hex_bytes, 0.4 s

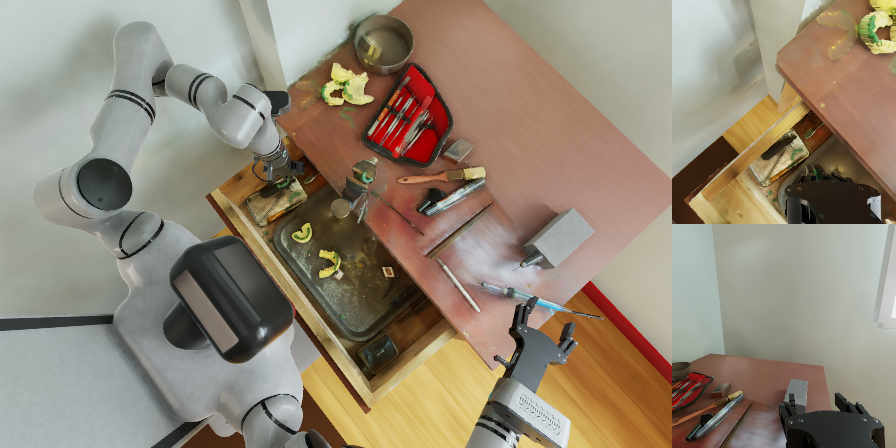R 352 663 -16, 59 26 76, 80 -3 -60, 64. L -112 855 301, 8 100 4, 100 -8 -5, 9. Camera 842, 0 98 21, 100 0 0

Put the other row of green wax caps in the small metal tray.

80080080080080080000070E7009F08147E099AFFF
